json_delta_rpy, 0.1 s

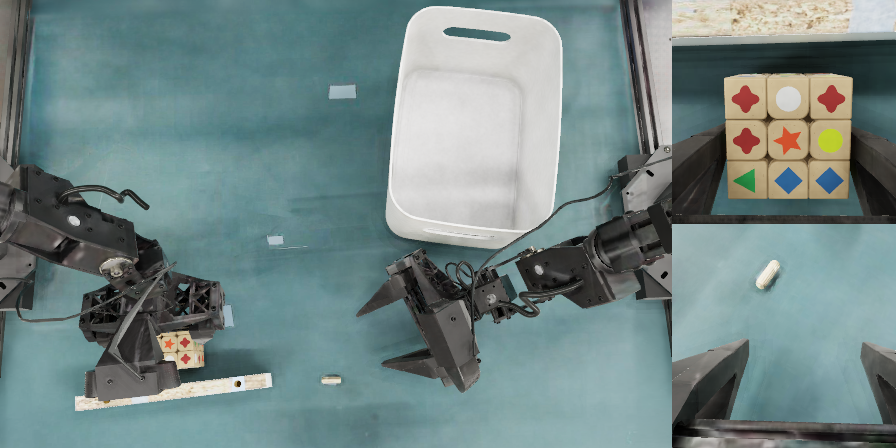R -135 -49 44, -30 82 -49, 88 43 19, 61. L -133 195 40, -38 -3 -92, -8 100 0, 56. Camera -169 -9 810, 22 1 -97, -2 -100 -1

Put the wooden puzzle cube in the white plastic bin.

{"left": {"position": {"x": -0.3, "y": 1.0, "z": 8.8}, "rotation": {"roll": 0.1, "pitch": -0.1, "yaw": 0.0}, "grip": 0.66}}
